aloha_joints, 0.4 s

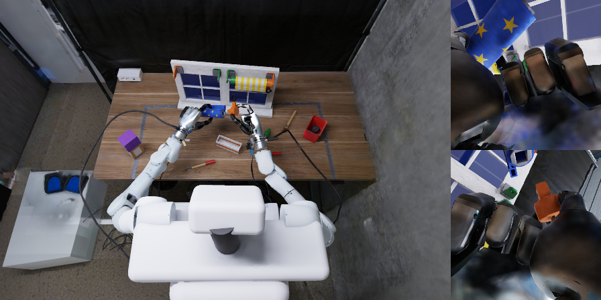R joints -60 -32 -31 -108 7 16 -27, 536 -21 302, 40 90 19, -91 42 -6, 36, tips -24 -139 245, -23 -187 246, -5 -142 145, 20 -138 143, 37 -147 131. L joints 49 45 30 -94 45 -11 31, 596 100 203, 58 -64 -52, 72 9 69, 41, tips -45 142 232, -45 193 230, -20 155 132, 0 156 130, 15 166 116. Camera -180 -10 1308, 46 2 -89, 2 -100 -2
[0.862, 0.779, 0.526, -1.647, 0.782, -0.186, 0.549, 0.43, -0.045, 0.142, 0.232, -0.045, 0.193, 0.230, -0.020, 0.155, 0.132, 0.000, 0.156, 0.130, 0.015, 0.166, 0.116, -1.042, -0.566, -0.539, -1.883, 0.127, 0.285, -0.467, 0.38, -0.024, -0.139, 0.245, -0.023, -0.187, 0.246, -0.005, -0.142, 0.145, 0.020, -0.138, 0.143, 0.037, -0.147, 0.131]

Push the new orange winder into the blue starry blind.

[0.908, 0.751, 0.506, -1.689, 0.771, -0.132, 0.572, 0.15, -0.045, 0.142, 0.232, -0.045, 0.194, 0.230, -0.020, 0.155, 0.132, 0.000, 0.156, 0.130, 0.015, 0.166, 0.116, -1.007, -0.487, -0.584, -1.782, 0.126, 0.317, -0.472, 0.13, -0.024, -0.138, 0.245, -0.024, -0.188, 0.246, -0.005, -0.142, 0.145, 0.021, -0.138, 0.143, 0.037, -0.147, 0.131]
